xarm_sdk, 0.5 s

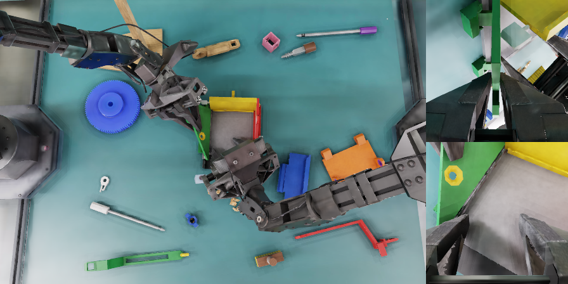R 8 2 20, 73 39 -56, 46 -89 -2, 44. L 49 63 43, -54 -55 -64, -2 -75 66, 4. Camera -156 -7 792, 22 4 -97, 0 -100 -5
right.set_servo_cartesian([7.6, 1.9, 19.9, -177.7, -56.1, 25.2])
right.set_gripper_position(506)
left.set_servo_cartesian([48.7, 63.2, 42.7, 133.9, 23.0, -23.4])
left.set_gripper_position(50)

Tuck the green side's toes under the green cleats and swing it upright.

right.set_servo_cartesian([7.7, -3.8, 9.1, -180.7, -55.3, 27.7])
right.set_gripper_position(513)
left.set_servo_cartesian([48.7, 58.5, 44.8, 148.3, 26.5, -17.5])
left.set_gripper_position(0)
